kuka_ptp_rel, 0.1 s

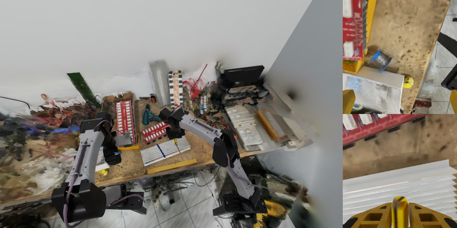R joints 49 135 125 -73 6 37, 329 46 99, 14 3 -99, 20 -98 0, 15. L joints 10 72 67 -83 1 77, 194 344 185, 5 0 -100, -92 -40 -4, 94. Camera -103 52 866, 62 2 -78, 2 -100 0

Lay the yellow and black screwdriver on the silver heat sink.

R: PTP_REL {A1 1.41, A2 1.07, A3 1.18, A4 -0.09, A5 0.22, A6 1.07}
R: GRIP(0.0)
